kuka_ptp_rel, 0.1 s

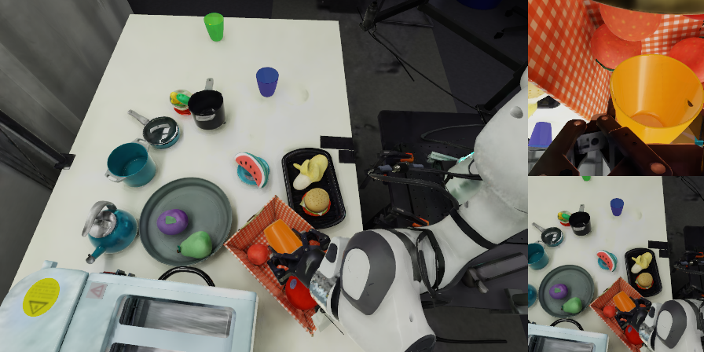R joints 28 26 7 -126 -72 127 145, 513 183 101, 46 -57 -69, 78 62 1, 66. Camera 551 340 746, 2 -45 -89, -100 -5 0

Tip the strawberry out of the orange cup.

GRIP(27.3)
